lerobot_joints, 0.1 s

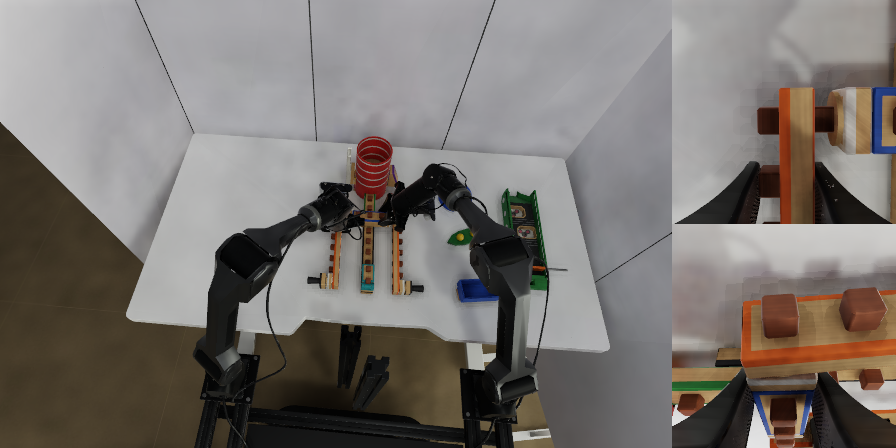R joints 20 127 -102 32 62 97, 418 -46 45, -1 51 -86, -100 0 1, 31. L joints -36 114 -84 15 52 -43, 382 80 39, 27 0 -96, 0 -100 0, 27. Camera -149 49 993, 49 3 -87, 7 -100 1
{"right_j1.pos": 19.7, "right_j2.pos": 127.2, "right_j3.pos": -102.3, "right_j4.pos": 31.8, "right_j5.pos": 62.0, "right_j6.pos": 97.0, "right_grip.pos": 31, "left_j1.pos": -35.9, "left_j2.pos": 114.1, "left_j3.pos": -84.5, "left_j4.pos": 14.5, "left_j5.pos": 51.9, "left_j6.pos": -43.5, "left_grip.pos": 27}

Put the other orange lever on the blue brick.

{"right_j1.pos": 19.9, "right_j2.pos": 127.4, "right_j3.pos": -102.2, "right_j4.pos": 31.7, "right_j5.pos": 61.9, "right_j6.pos": 97.1, "right_grip.pos": 0, "left_j1.pos": -36.2, "left_j2.pos": 114.6, "left_j3.pos": -84.5, "left_j4.pos": 14.6, "left_j5.pos": 51.3, "left_j6.pos": -43.7, "left_grip.pos": 0}
